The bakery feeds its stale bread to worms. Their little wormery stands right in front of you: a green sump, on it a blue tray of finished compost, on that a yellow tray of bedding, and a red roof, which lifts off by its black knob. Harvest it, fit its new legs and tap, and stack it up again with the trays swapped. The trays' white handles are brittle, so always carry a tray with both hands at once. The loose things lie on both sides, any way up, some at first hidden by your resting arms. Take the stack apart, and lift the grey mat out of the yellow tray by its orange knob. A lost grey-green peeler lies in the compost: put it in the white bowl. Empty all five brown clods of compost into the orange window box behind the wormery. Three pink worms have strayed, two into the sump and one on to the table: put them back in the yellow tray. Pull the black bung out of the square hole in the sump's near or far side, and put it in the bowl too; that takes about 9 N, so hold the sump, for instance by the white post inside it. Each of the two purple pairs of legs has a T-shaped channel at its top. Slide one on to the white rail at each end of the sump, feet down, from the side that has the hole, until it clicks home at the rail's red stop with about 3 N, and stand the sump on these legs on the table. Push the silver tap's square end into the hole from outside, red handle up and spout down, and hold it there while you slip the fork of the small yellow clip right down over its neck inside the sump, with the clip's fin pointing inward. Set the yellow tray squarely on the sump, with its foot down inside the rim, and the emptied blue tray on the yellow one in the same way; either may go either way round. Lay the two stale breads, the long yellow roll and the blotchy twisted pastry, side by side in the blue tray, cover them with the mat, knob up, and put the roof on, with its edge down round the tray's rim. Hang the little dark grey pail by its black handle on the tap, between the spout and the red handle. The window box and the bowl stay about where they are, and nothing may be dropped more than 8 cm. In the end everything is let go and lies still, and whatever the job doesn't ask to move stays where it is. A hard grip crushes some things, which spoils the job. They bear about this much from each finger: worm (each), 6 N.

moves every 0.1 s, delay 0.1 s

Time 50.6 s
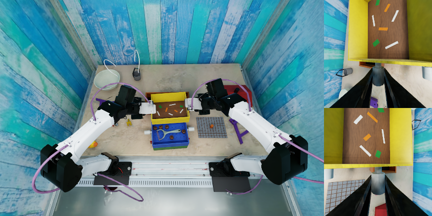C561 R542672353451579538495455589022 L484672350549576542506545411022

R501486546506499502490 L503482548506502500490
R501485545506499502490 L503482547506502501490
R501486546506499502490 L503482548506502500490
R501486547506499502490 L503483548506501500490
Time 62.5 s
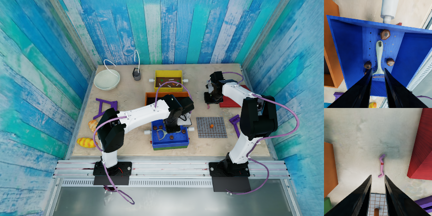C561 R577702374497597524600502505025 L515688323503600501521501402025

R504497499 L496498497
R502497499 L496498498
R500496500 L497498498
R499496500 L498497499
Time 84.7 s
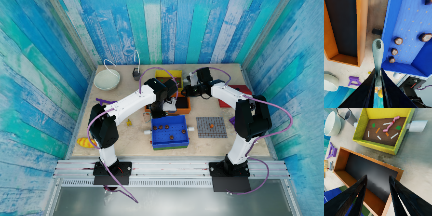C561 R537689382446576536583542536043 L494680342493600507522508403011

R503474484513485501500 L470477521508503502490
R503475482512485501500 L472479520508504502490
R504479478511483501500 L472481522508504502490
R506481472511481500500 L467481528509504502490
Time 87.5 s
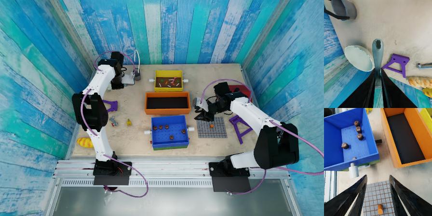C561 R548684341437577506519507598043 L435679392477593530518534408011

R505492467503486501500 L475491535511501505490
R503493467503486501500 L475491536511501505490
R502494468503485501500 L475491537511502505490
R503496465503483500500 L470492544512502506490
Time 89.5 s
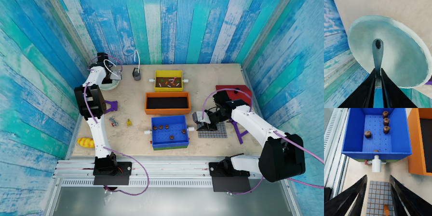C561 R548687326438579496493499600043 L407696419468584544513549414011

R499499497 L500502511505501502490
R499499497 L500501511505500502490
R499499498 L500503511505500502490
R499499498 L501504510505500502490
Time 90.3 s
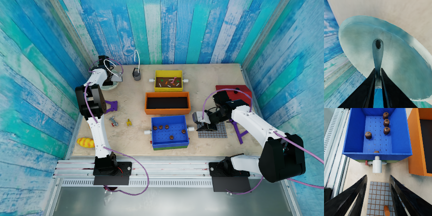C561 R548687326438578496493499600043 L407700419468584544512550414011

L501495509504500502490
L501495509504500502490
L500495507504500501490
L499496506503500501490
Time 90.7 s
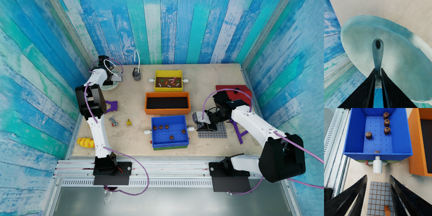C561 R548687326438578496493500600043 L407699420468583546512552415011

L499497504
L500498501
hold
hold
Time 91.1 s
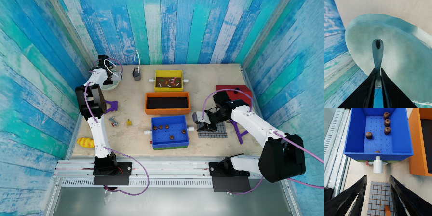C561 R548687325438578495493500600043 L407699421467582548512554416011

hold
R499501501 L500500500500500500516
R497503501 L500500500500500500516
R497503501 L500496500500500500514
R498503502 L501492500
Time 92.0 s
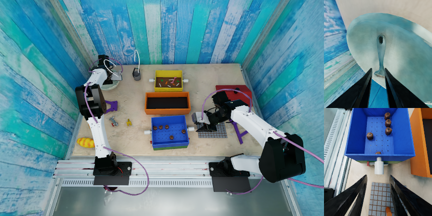C561 R547687325438578494493502600043 L407698422467581548512554417026

R500501504 L502458496
R500501504 L502455494
R500501503 L511467479495501497500
R500501502 L520480465493503494500
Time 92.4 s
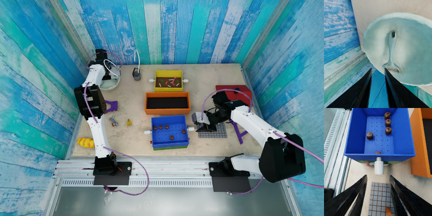C561 R547687325438578495493501600043 L406687424467580550512557418026

L528489453491504491500
L534485450493504488500
L535477454496504487500
L528477467499503488500
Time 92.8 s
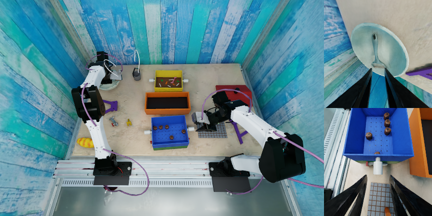C561 R547687325437578495493500600043 L413689411472586542512547412026

L528480466498502488500
L530485463497502487500
L535489454495503486500
L530486463496503487500
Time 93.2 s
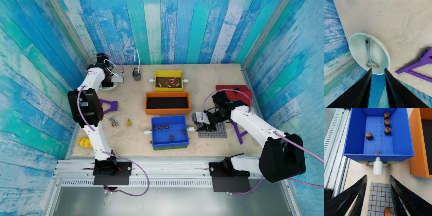C561 R547687325438578495493500600043 L419688402480589540513543411026

L531483463497503487500
L531484461496502486500
L535488452494503485500
L531487461496502487500
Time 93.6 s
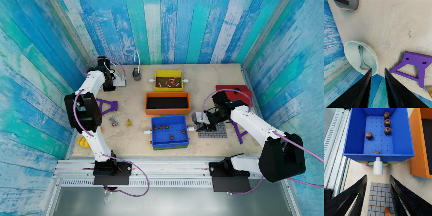C561 R547687325438578495493500600043 L425686393488592538514539409026

L531487459495502487500
L532488457495502486500
L535489451493503485500
L530488458494502487500
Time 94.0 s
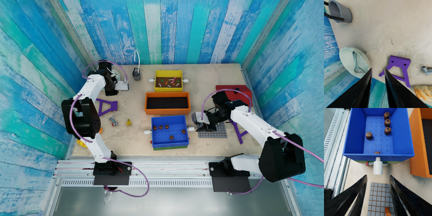C561 R547687325438578495493500600043 L432686383497594535514535407026

L531488458494502487500
L532490454493502486500
L535492447492502485500
L529490456493502487500
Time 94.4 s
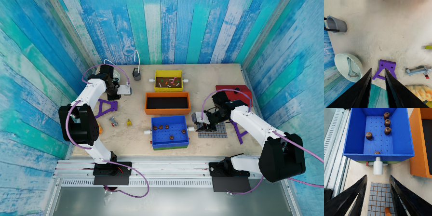C561 R547687325438578495493500600043 L439685374505595532514531406026

L530490456493502486518
L531491454492502485518
L535493446491502484509
L530491454492502487500
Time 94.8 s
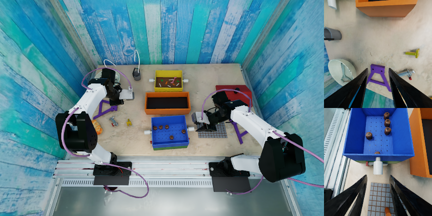C561 R547687325438578495493500600043 L445684366512595529513527405044

L530490454492501486500
L531491452491501486500
L534493445490502485500
L528492453491502487500
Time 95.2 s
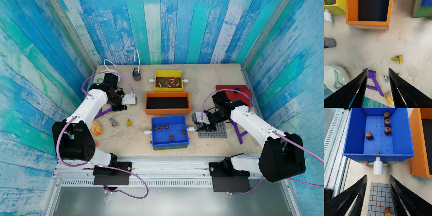C561 R547687325438578495493500600043 L453684355522594524512522403044

L528491453491501486500
L529492451490501486500
L533493444488502485500
L527492452490501487500
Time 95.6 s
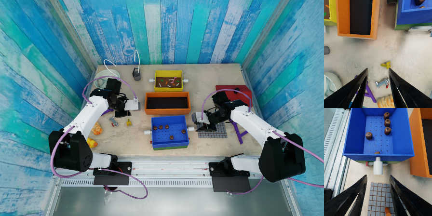C561 R547687325438578495493500600043 L459683347529593521511518402044

L526492452489501486500
L527493450489501486500
L530493446488502485500
L524492453489501487500
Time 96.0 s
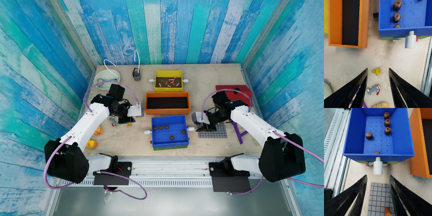C561 R547687325438578495493500600043 L467683335539591515508513401044

L521493458489500488500
L520496462489500489500
L520498462489500490500
L517496468491500490500
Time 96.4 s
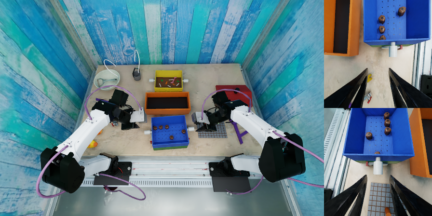C561 R547687325438578495493500600043 L473683327545589510507508401044

L514497475493499492500
L512498480494499493500
L512500484495499493500
L512499487496499493500
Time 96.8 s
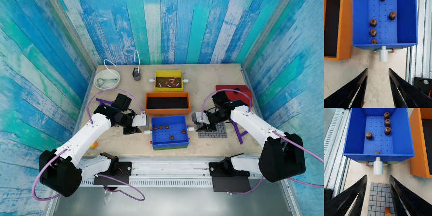C561 R547687325438578495493500600043 L475685323546589506507503400044

L510497489497499493500
L511496491498499494500
L511497492498499494500
L510498492498500494500
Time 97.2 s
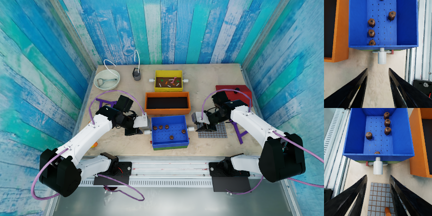C561 R547687325438578495493500600043 L477686322547588506508503400044

L507497492497499494500
L506496492497499495500
L505495492497500495500
L505495491497500495500
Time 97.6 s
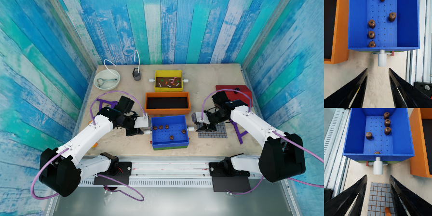C561 R547687325438578495493500600043 L477687323547588507508503400044

L505495491497500495500
L505495491497500495500
L504495492497500496500
L503495493498500497500
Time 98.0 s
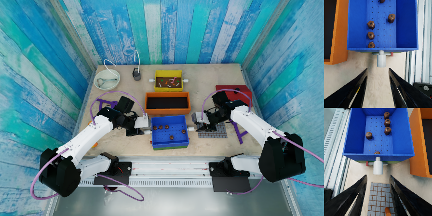C561 R547687325438578495493500600043 L478687322550587506509502400044

L502497494
L501499495
L499500496
L498501498
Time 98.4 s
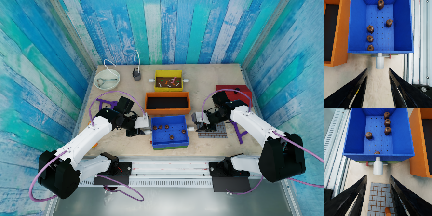C561 R547687325438578495493500600043 L479685321552585506508501400044

L498501499
L498501499
L498501499
L498501499
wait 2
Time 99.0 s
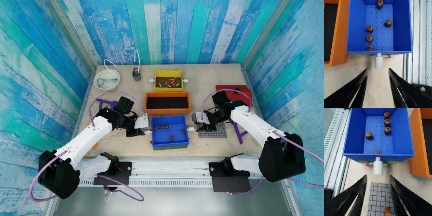C561 R547687325438578495493500600043 L479686320551586505508500400044

hold
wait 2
R496506499500501501500 L505507501
R492511499 L508513501
R490514499 L510517502
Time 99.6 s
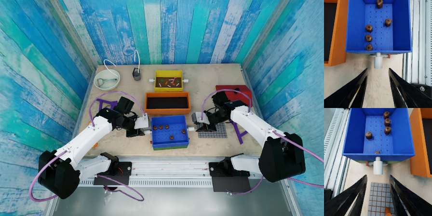C561 R547689325438578495494502600043 L479687319551586503507499400044

R489510501 L510515506
R490508503 L510512511503499499500
R491506503 L509510513504499499500
R492506502 L508510511504499500500
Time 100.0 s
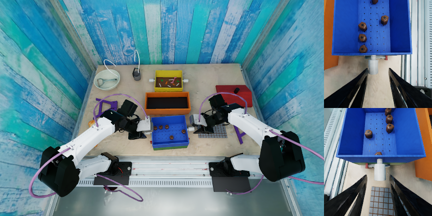C561 R545692324437578495494502600043 L481690318551586500506497400044

R492506502 L508510510504499500500
R493505502 L507508511504499499500
R493505502 L506508511504498500500
R494505502 L506508511504498500500
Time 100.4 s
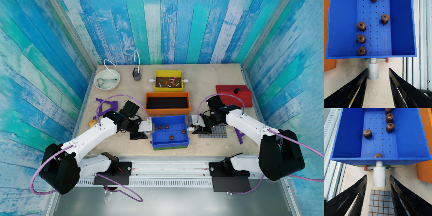C561 R543694324437578495494502600043 L482693318551586500506497400044

R495503501 L506506510504498500500
R496502501 L504505510504498500500
R497500501 L503504510504498500500
R497500500 L503503510503498500500
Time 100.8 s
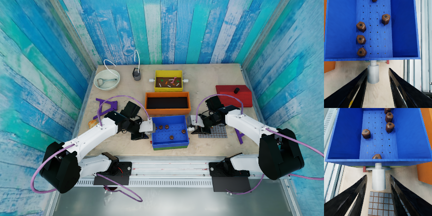C561 R542695325437578496494501600043 L483694318551586501506497400044

R498501500 L502503509503499500500
R498501500 L502503509503499500500
L502502508503499500500
L501501506
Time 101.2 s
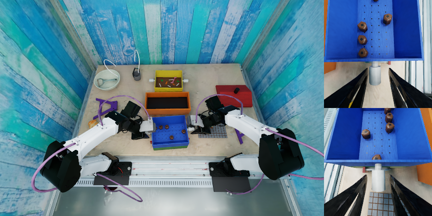C561 R542695325437578496494501600043 L484694320551586502507499400044

L500501503
hold
hold
hold
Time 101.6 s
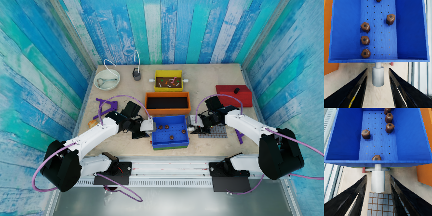C561 R542695325437578496494500600043 L484695321551586504507500400044

R500500499500500501460 L500500500500500500460
R500500499500500501460 L500500500500500500460
R500499500500500500478 L500500500500500500478
R500499500500500500479 L500500500500500500480
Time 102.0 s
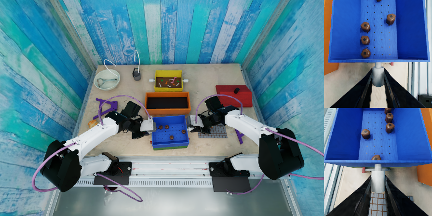C561 R542695325437578496494500600022 L484695321551586504507500400021

R500499500500500500479 L500500499500500500480
L500500499500500500479
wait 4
R500497500 L500498500
R500495500 L500496500
R500491500 L500492500
R499487500 L500488500
R499473505 L500474504
R499459509 L500460509
R499455521505501501490 L500456523505501500490
R499460531509502502490 L499462533509502500490
R499473525508501502490 L500474528508502499490
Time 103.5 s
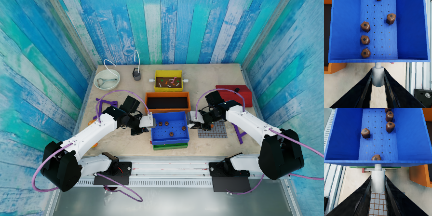C561 R541686329438578498494498600022 L483686326550586506507503400022

R497478530509501502490 L500479532509502499490
R496479536511500503490 L499481537511502500490
R496480537512500503490 L499481539511502500490
R496479541514501503490 L499479545514502500490
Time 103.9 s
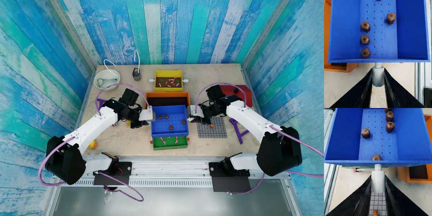C561 R541683337438579503496493600022 L483683334550586510505508400022

R496478546517501503490 L498478550517502500490
R496478545517501503490 L499478548517502500490
R496476549519500503490 L499476552519502500490
R496475552520500503490 L499475555520502500490
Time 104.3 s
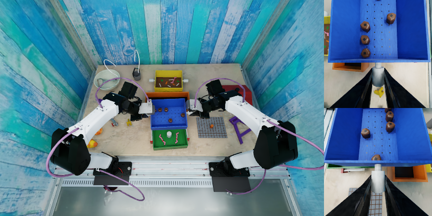C561 R541681346438578511498485599022 L483681344550585516503516401022

R496476549519500503490 L499476552519502499490
R496476551520500503490 L499475555520502499490
R496475553521500503490 L499474557521502500490
R496475550520500503490 L499474554520502500490
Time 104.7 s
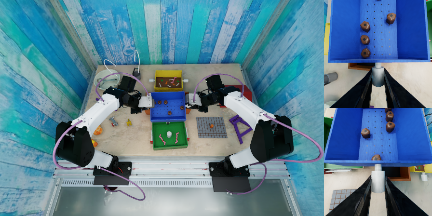C561 R540680356438576519499475597022 L482679355550583523502526403022

R496477554521500503490 L500476557521502500490
R497479557523500503490 L500479559523502499490
R497480552521499503490 L500480554521501499490
R497481555523499502490 L501481557523501499490
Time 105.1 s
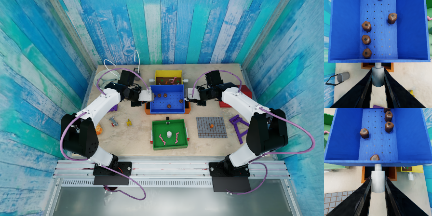C561 R539680367438574528500465594022 L481680367550581531501536407022

R498479559525499502490 L501479561525501499490
R498478555524499502490 L502477557524501499490
R498480554527498503490 L502479555527501500490
R498481552530498503490 L502480553530501500490
